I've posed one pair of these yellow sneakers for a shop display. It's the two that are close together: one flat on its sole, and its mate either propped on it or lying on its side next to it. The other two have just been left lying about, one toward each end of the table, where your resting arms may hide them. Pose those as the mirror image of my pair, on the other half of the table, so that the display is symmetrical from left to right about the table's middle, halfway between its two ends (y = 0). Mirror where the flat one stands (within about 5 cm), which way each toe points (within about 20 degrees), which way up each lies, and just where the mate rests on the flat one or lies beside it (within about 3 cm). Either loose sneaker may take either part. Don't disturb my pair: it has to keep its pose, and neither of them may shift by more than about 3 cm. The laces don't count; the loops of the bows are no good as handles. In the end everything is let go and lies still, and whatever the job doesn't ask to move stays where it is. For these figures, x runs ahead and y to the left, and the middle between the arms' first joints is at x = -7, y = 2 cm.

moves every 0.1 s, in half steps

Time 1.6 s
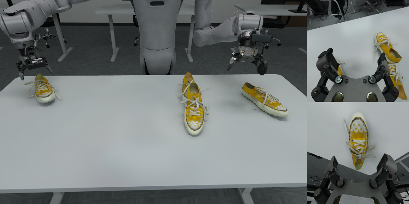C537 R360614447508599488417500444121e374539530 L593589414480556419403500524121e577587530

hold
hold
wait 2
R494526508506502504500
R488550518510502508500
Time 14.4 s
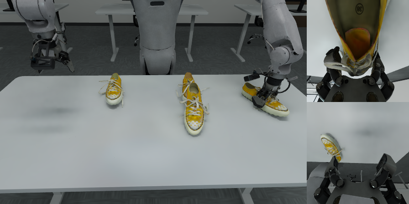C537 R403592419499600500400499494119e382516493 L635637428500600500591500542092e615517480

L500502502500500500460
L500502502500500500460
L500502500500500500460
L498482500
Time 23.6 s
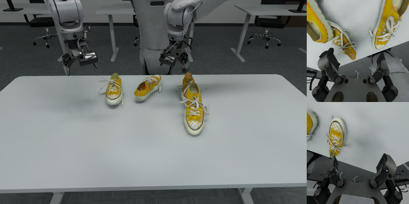C537 R426597429504600494419499442120e381517496 L528603451499600501414499551116e596506468

R571520541496442496500 L625454451
R569518539496442496500 L625456453
R569518539498442494500 L623456453
R569518537498440494500 L607462460
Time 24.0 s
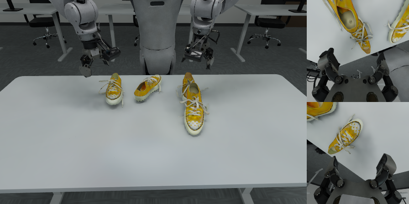C537 R438599435509599493445499416120e381518495 L549595444499600501414499552116e611499479

R567518537498440494500 L589468464e551504549
R567516537500442494500 L550482481e529508527
R565516537500442494500 L516494492
R567518537500440494500
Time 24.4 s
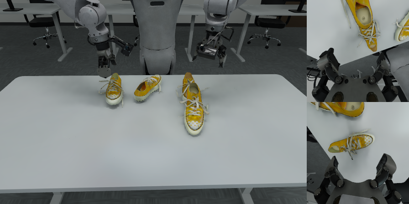C537 R453603442517599498491499400120e384519490 L560591439500600501414500550116e617499485

R567518539502440494500
R569518537502440494500
R569518537502440494500e529524463
R571516537502442494500e535526459
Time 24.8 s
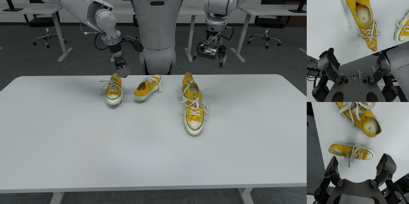C537 R467606449520598507534500406120e390521483 L560591439500600501413500550116e617499485

R575518536504442492500
R577518536506442494500
R579518538506442494500
R585518540504444494500
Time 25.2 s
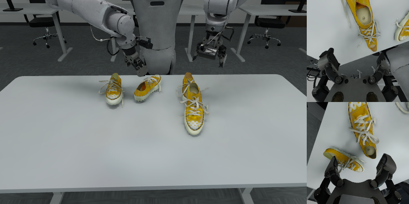C537 R482609457521596519569499428120e401523473 L560591439500600501413500550116e617499485

R583520542504444498500
R573516535502452500500e609442444 Le496488498
R563516529500460500500 Le496488498
R534510515500480502500
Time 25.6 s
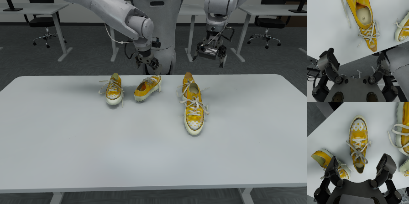C537 R496612464515595526588499452120e418515464 L561591439500600501413499550116e617498485

R512504508e524490494
Re508490498
hold
hold
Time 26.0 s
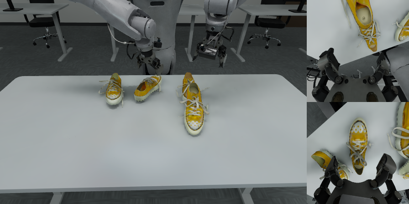C537 R497613464514595527588500453120e421515463 L561591439500600501413500550116e617498485

hold
R494538490496500500500
R488574480492498502500
R488594494494500506500
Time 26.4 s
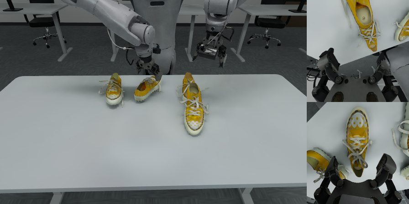C537 R496622461513597522588499453120e422519462 L561591439500600501413500550116e617498485

R498596504496500504500e542532489
R500580508e544518489
R494562504
R498532502500500502460
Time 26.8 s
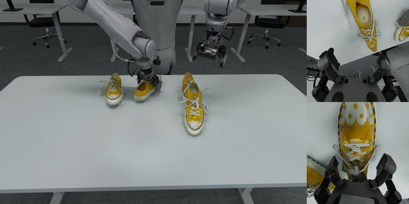C537 R495636461512597521589499454114e428524461 L561591439500600501413500550116e617498485

R498512506502500502460
R500502502500500500460
R502502500500500500460
R502500502500500500460
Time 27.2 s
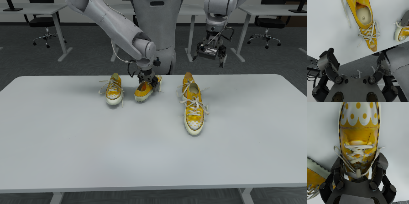C537 R495637461511597521589500453088e429525461 L561591439500600501413500550116e617498485

R500500502500500500460
R500500502500500500460
R500480502
R500460500
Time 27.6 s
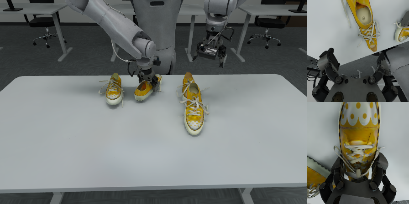C537 R495635462511597522588500453088e429523461 L561591439500600501413500550116e617498485

R502432498e504428500
R502416494e506408504
R498444492
R498478496
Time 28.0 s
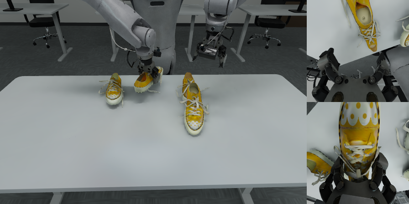C537 R496623461512597521588499453088e429512461 L561591439500600501413500550116e617498485

R498496502
hold
hold
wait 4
R488492484498516500490
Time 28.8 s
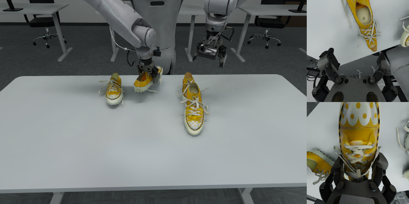C537 R495623461512597521588500452088e428511461 L561591439500600501413500550116e617498485

R475484467498532502490
R463480449494546504490
R459478443494556504490e470464515
R459482445494558504490e470468515
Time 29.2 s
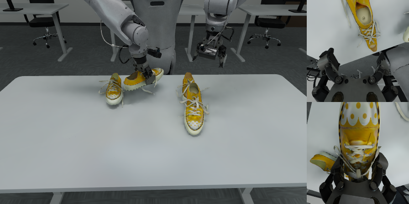C537 R489619453515598514566501425088e423506464 L561591439500600501413500550116e617498485

R459486445494558506490
R461490451496558506490
R461492451496558506490
R463494453496558506490
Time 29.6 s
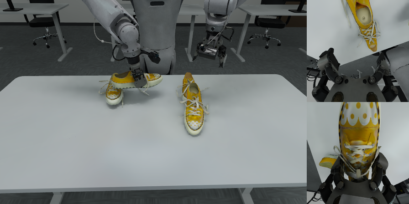C537 R483617445515599507534501406088e419503466 L561591439500600501413500550116e617498485

R463496451496560508490e472512509
R465498453498560508490e474520507
R469498457500560504490
R469500457500560506490
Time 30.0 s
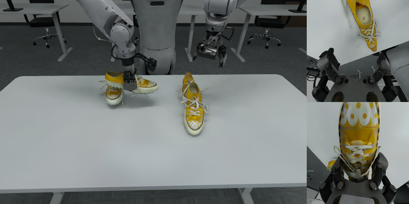C537 R475617435510599499486500401088e415506467 L561591439500600501413500550116e617498485

R467500455500560506490
R469502457500558506490
R467502457502560506490e488530500
R467502455504560506490e488534498
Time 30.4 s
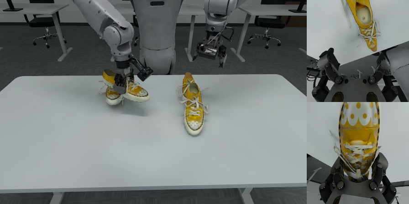C537 R469617427504600497446500416088e414509466 L561591439500600501413500550116e617498485

R467504455504560504490
R467506455504560504490
R465506453504560504490
R465510451504558504490
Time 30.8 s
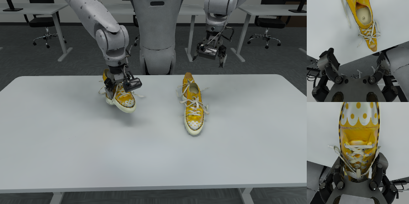C537 R462617418500600499415500447088e414514466 L561591439500600501413500550116e617498485

R463512449504558504490e506540494
R463518451504554502490e508546494
R467524455506550500490
R475540471506538502490
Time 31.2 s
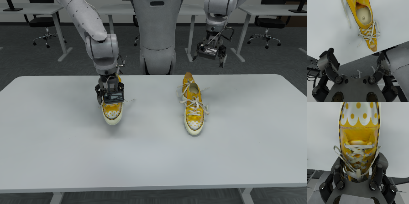C537 R455621408499600503402500481088e417521464 L561591439500600501413500550116e617498485

R488550482502528502490
R496552496502514500490
R498546500
R500526500
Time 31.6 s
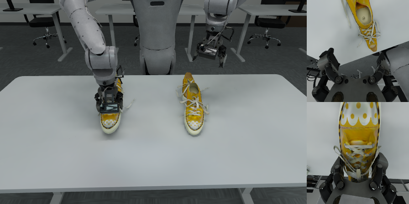C537 R454629407499600504401500489088e420528463 L561591439500600501413500550116e617498485

R500510500
hold
hold
hold
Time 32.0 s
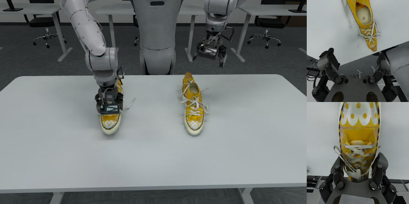C537 R454631407499600504401500490088e420528463 L561591439500600501413500550116e617498485

hold
hold
R500500500500500500526
R500500500500500500526
R500500500500500500522
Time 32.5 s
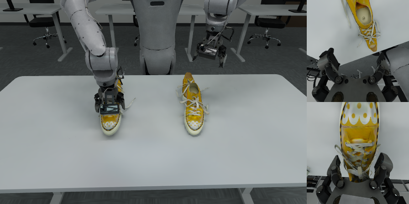C537 R454630407499600504401500490107e420528463 L561591439500600501413500550116e617498485

R498500500500500500505
hold
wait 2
R498482500
R498464500
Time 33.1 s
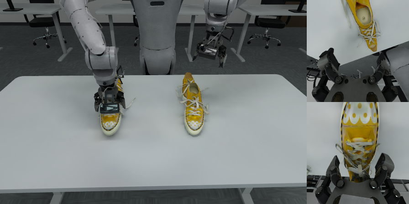C537 R454628407500600504401500490112e420527463 L561591439500600501413500550116e617498485

R498438500
R500422500
R500408498
R500402498
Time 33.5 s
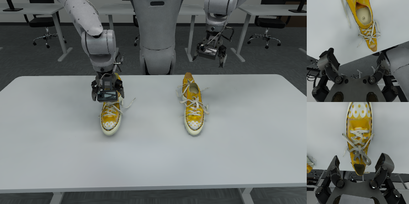C537 R454613407499600505401500490112e415518465 L561591439500600501413500550116e617498485

R492400512e460452521
R485398528e447452531
R473412553
R465426567
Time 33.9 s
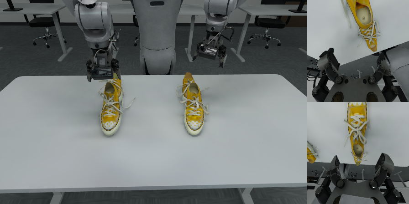C537 R451595415499600504401500490112e406509471 L561591439500600501413500550116e617498485

R465452563
R469470551
R483488528
R494496510
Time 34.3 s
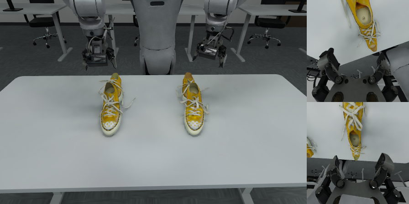C537 R447589423500600504401500490112e398505478 L561591439500600501413500550116e617498485

hold
hold
hold
hold
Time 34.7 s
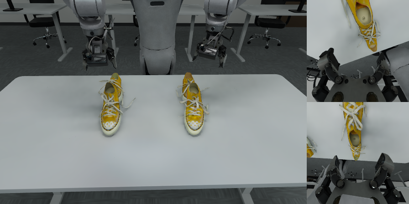C537 R447589423500600504401500490112e398505478 L561591439500600501413500550116e617498485

hold
hold
hold
hold
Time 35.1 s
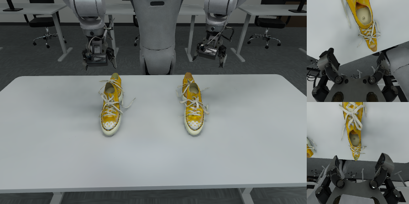C537 R446589423500600504401500490112e398505478 L561591439500600501413500550116e617498485

hold
hold
hold
hold
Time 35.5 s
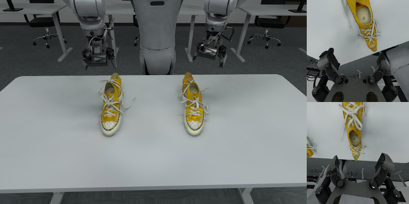C537 R446589423500600504401500490112e398505478 L561591439500600501413500550116e617498485

done
